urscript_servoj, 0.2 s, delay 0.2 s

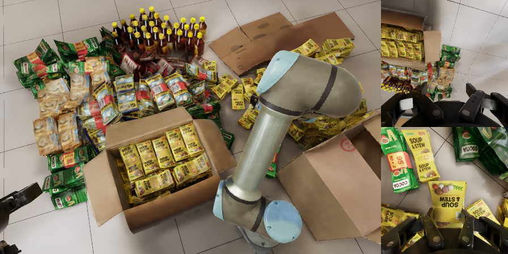R joints 37 -50 114 -155 -91 13, 430 -603 116, 0 0 -100, 91 41 0, 63. L joints 72 -128 113 -105 -83 -14, 370 307 664, 49 -2 -87, 2 100 -1, 88. Camera 89 12 1247, 36 -21 -91, -51 -86 0
servoj([0.6454, -0.8662, 1.9929, -2.7000, -1.5832, 0.2320]) # right
rq_move(71) # right
servoj([1.2554, -2.2292, 1.9735, -1.8239, -1.4410, -0.2462]) # left
rq_move(0) # left

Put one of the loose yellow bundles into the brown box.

servoj([0.6733, -1.1543, 2.0985, -2.5230, -1.5757, -0.0840]) # right
rq_move(188) # right
